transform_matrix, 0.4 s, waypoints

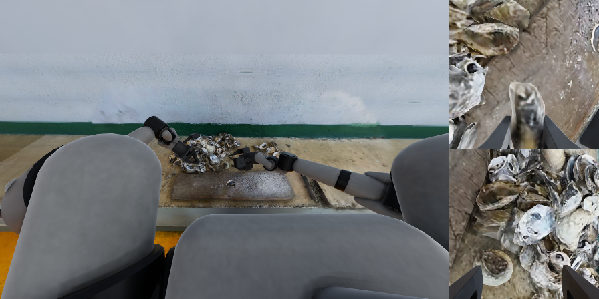R 464 22 125, 31 80 -52, 69 19 70, 49. L 457 199 124, -6 -58 -81, -63 -61 48, 18. Base. Camera 66 60 612, 70 0 -72, 0 -100 0
right matrix: -0.651 0.693 0.310 0.464 0.576 0.186 0.796 0.022 0.494 0.697 -0.521 0.125; gripper: 0.049
left matrix: 0.776 -0.628 -0.060 0.457 -0.540 -0.611 -0.579 0.199 0.327 0.482 -0.813 0.124; gripper: 0.018
base: 0.000 0.000 0.000

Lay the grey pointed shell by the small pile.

right matrix: -0.680 0.683 0.268 0.482 0.534 0.210 0.819 0.021 0.503 0.700 -0.507 0.130; gripper: 0.050
left matrix: 0.717 -0.667 -0.201 0.464 -0.611 -0.464 -0.641 0.154 0.335 0.583 -0.740 0.129; gripper: 0.000
